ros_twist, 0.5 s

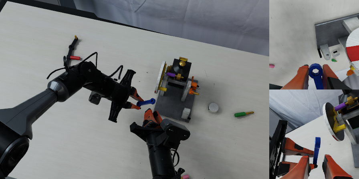R 325 -19 182, 88 35 -32, 9 -79 -61, 20. L 369 36 134, 12 -65 -75, 96 -12 26, 18. Camera 68 -32 895, 41 10 -91, 25 -97 0

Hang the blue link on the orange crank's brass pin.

right_twist: {linear: {x: -0.002, y: 0.010, z: -0.010}, angular: {x: 0.06, y: 0.03, z: -0.02}}
right_gripper: {position: 0.020}
left_twist: {linear: {x: 0.000, y: 0.000, z: 0.000}, angular: {x: 0.00, y: 0.00, z: 0.00}}
left_gripper: {position: 0.000}
